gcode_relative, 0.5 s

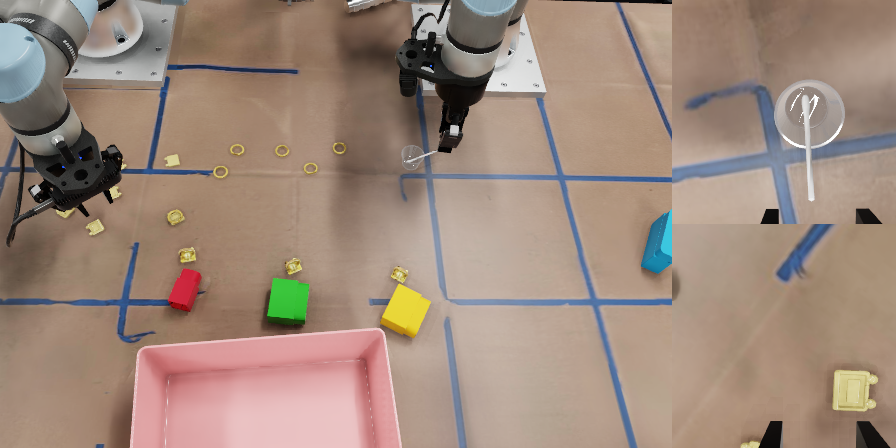R 400 -312 40, -1 0 -100, 61 -79 0, 36. L 294 255 84, 2 5 -100, -98 18 -1, 36. Camera 866 16 804, -49 6 -87, 2 100 6

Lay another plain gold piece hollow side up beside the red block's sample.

T1 G91 G1 X-7.0 Y-39.1 Z-3.4 A0.1 B-0.1 C13.2 S35.9
T2 G91 G1 X0.0 Y0.0 Z0.0 A0.0 B0.0 C0.0 S36.5
